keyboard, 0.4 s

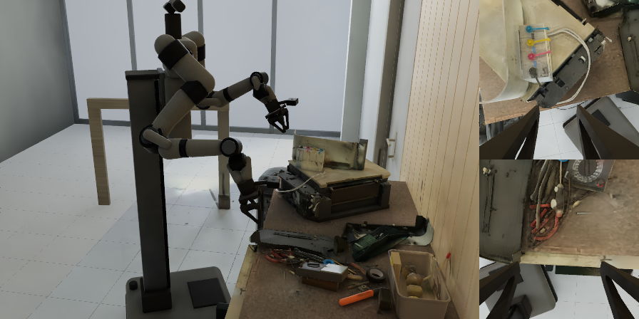R 67 715 1419, 39 92 -5, -13 0 -99, 89. L 193 557 1913, 48 87 -13, -40 8 -91, 41. Base. Camera 906, 0 34 94, 100 0 0

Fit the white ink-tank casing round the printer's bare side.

L> x1 B 19 -7 0.9
